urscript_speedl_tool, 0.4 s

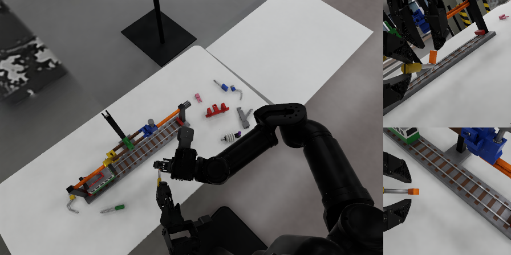R -114 933 222, -41 88 21, 89 44 -10, 28. L -122 935 145, -38 45 81, -33 75 -58, 16. Camera 1053, 0 92 39, 100 0 0

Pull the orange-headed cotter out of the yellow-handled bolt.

speedl(in_tool([-0.005, 0.004, 0.017, 0.00, 0.00, 0.00]), a=5) # right
rq_move(168) # right
speedl(in_tool([0.000, 0.000, 0.000, 0.00, 0.00, 0.00]), a=5) # left
rq_move(255) # left
